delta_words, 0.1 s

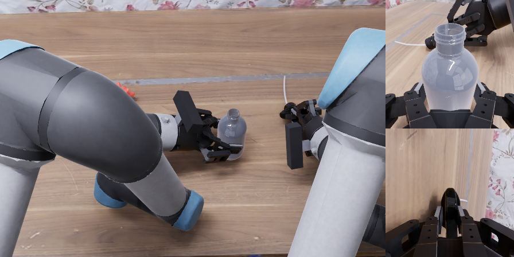R 240 945 752, -19 53 83, -11 -85 51, 19. L 81 933 689, 83 47 29, 33 0 -94, 59. Camera 992, 0 80 61, 100 0 0

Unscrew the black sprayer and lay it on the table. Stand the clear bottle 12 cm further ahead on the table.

R down 1 tipnear 3 open 15 L left 1 away 1 tipaway 0 open 26
